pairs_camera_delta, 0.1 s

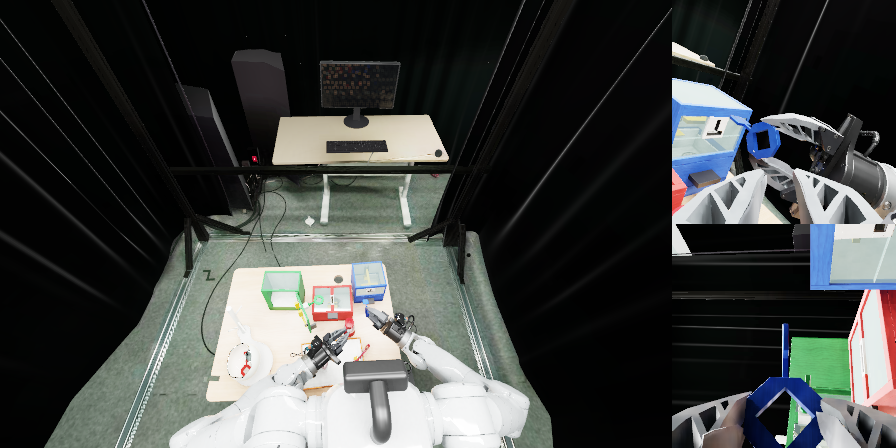R 130 361 1132, -79 -54 29, -11 59 80, 40. L 36 414 1055, 77 -50 41, 59 30 -75, 15. Camera 1274, -1 -64 -77

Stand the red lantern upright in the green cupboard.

R: position x=+14 y=+0 z=+30 rotation rx=-1.2 ry=+2.7 rz=-1.5 grip=-40 | L: position x=-3 y=+5 z=+12 rotation rx=-0.3 ry=-5.2 rz=+1.0 grip=-1
